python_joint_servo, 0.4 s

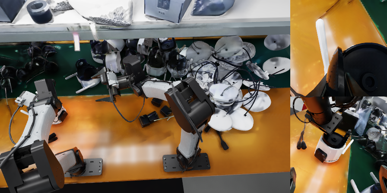R joints 34 102 58 24 -62 -40, 277 137 203, -13 98 -16, 91 18 38, 98. L joints 17 65 37 -31 -35 -43, 221 401 120, 23 68 -70, 94 -33 -1, 17. Camera -143 -39 829, 51 -3 -86, -5 -100 1
right.servo_j([0.596, 1.773, 1.007, 0.417, -1.077, -0.706])
right.gripper.move(0.098)
left.servo_j([0.295, 1.130, 0.642, -0.542, -0.615, -0.758])
left.gripper.move(0.017)

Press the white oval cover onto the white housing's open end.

left.servo_j([0.295, 1.132, 0.630, -0.542, -0.667, -0.768])
left.gripper.move(0.000)
